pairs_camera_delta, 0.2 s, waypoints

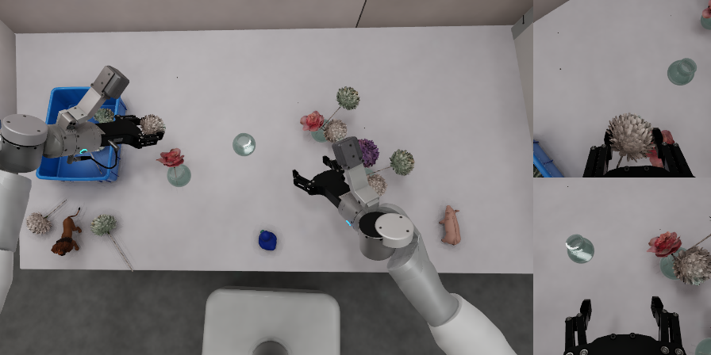R 100 -21 804, -44 -50 75, 88 -40 25, 72. L -256 -108 800, 52 -21 83, 72 62 -30, 46. Camera 895, 0 -25 -97

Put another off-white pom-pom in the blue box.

R: position x=+25 y=+5 z=-20 rotation rx=-3.0 ry=+1.3 rz=+3.3 grip=+1 | L: position x=-39 y=+6 z=+5 rotation rx=-1.4 ry=-3.6 rz=-1.7 grip=-29
